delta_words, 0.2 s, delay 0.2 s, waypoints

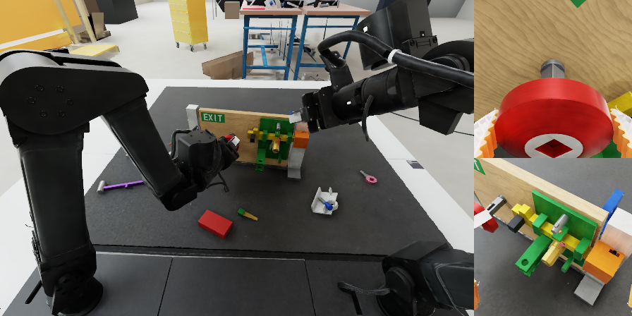R 157 217 400, -32 61 72, 91 0 41, 86. L -27 365 487, 34 18 92, 70 -71 -12, 60. Camera 487, 0 65 76, 100 0 0

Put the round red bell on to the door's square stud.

R up 1 tipnear 1 cw 1 open 1 L right 1 up 1 away 9 tipaway 0 close 16
